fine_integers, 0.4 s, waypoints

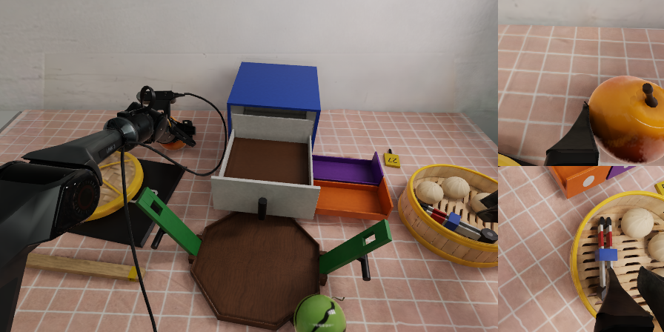R 348 -396 108, 39 31 -87, 77 -62 13, 27. L 654 227 45, 74 3 -67, 4 -100 -1, 73. Camera 15 33 510, 74 -1 -67, -1 -100 1
34809,-39579,10831,-26283,-13197,-7684,2690,65350,22690,4491,-28495,-440,-12645,7327

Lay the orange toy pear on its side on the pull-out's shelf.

34798,-39556,10823,-26301,-13194,-7680,2708,65473,22625,7264,-28329,-436,-13066,6258
